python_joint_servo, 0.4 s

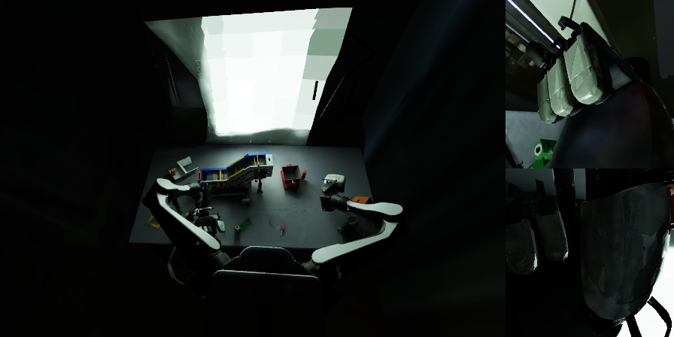R joints -38 -53 54 100 57 -138, 431 -309 57, 11 14 -98, -86 51 -2, 28, tips 30 98 74, 32 44 78, 27 73 8, 43 70 -3, 56 69 -17. L joints 54 -66 77 -51 92 15, 132 177 164, -41 -86 32, -74 10 -67, 37, tips 26 -100 81, 27 -37 83, 22 -72 16, 38 -71 6, 54 -70 -5. Camera -198 31 1221, 54 4 -84, 9 -100 2
right.servo_j([-0.665, -0.921, 0.936, 1.740, 0.996, -2.406])
right.gripper.move(0.028)
right.move_thumb(0.030, 0.098, 0.074)
right.move_index(0.032, 0.044, 0.078)
right.move_middle(0.027, 0.073, 0.008)
right.move_ring(0.043, 0.070, -0.003)
right.move_little(0.056, 0.069, -0.017)
left.servo_j([0.940, -1.160, 1.352, -0.893, 1.611, 0.260])
left.gripper.move(0.037)
left.move_thumb(0.026, -0.100, 0.081)
left.move_index(0.027, -0.037, 0.083)
left.move_middle(0.022, -0.072, 0.016)
left.move_ring(0.038, -0.071, 0.006)
left.move_little(0.054, -0.070, -0.005)

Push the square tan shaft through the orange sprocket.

right.gripper.move(0.032)
right.move_thumb(0.030, 0.097, 0.074)
left.servo_j([1.136, -1.103, 1.362, -1.087, 1.611, 0.179])
left.gripper.move(0.042)
left.move_index(0.027, -0.038, 0.083)
left.move_ring(0.037, -0.071, 0.006)
